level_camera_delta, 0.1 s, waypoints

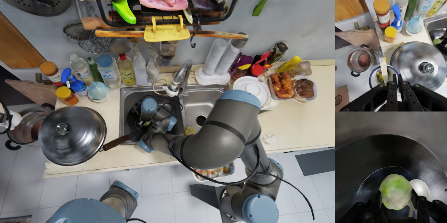R -73 977 346, -12 98 13, 60 -3 80, 62. L -526 547 190, 5 96 27, 99 0 -16, 7. Camera 863, 7 92 39, 100 -8 0

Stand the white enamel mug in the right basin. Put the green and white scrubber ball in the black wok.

R501500499500500500460 L501500500500500500493
